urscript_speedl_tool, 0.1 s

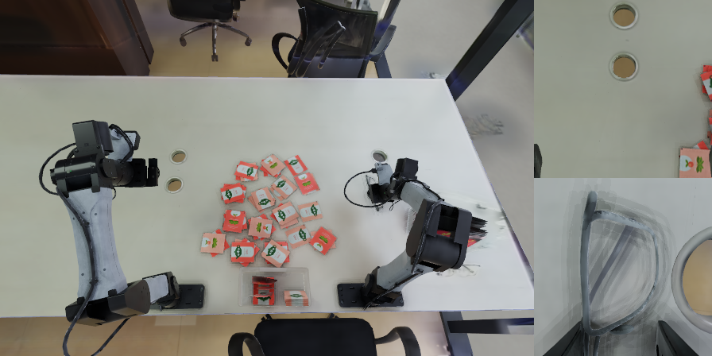R 420 954 441, -7 92 39, 99 0 17, 41. L -323 664 358, -2 88 48, 100 0 3, 98. Camera 969, 2 89 46, 100 -2 0

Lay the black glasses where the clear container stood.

speedl(in_tool([0.001, -0.001, -0.004, 0.00, 0.00, 0.00]), a=5) # right
rq_move(94) # right
speedl(in_tool([0.000, 0.000, 0.000, 0.00, 0.00, 0.00]), a=5) # left
rq_move(0) # left
